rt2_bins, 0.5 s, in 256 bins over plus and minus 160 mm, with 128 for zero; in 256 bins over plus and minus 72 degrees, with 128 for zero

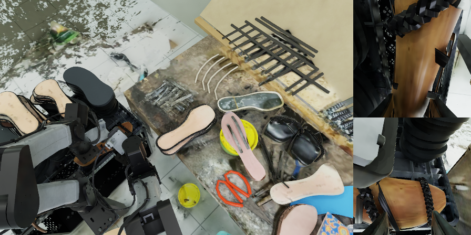R 212 334 -11, 14 86 -49, 97 -3 24, 40. L 92 389 -13, -7 18 -98, -2 -98 -18, 34. Camera 152 -4 766, 30 30 -91, 70 -72 -1

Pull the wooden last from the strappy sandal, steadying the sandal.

0 127 127 129 128 128 128 151 128 128 128 128 128 128 255
